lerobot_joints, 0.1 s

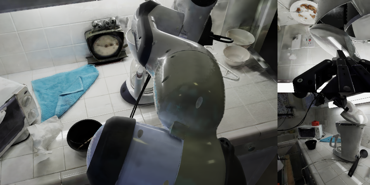R joints 18 -22 -51 -123 -2 154 -20, 531 -372 395, 72 -20 -67, 27 96 0, 0. Camera -209 3 908, 65 -21 -73, -31 -95 0
{"j1.pos": 18.0, "j2.pos": -22.4, "j3.pos": -50.7, "j4.pos": -122.5, "j5.pos": -2.3, "j6.pos": 154.0, "j7.pos": -19.8, "grip.pos": 0}

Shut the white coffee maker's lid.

{"j1.pos": 16.8, "j2.pos": -23.0, "j3.pos": -49.2, "j4.pos": -125.4, "j5.pos": -3.4, "j6.pos": 156.1, "j7.pos": -18.5, "grip.pos": 0}
